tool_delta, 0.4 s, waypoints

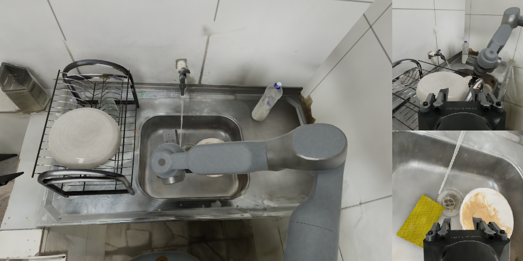R 86 858 342, 29 87 40, 93 -36 10, 43. L -330 543 178, 79 37 50, 54 -1 -84, 46. Camera 864, 11 88 47, 99 -12 0

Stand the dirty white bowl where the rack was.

R491499554500499500499 L500500500500500500501
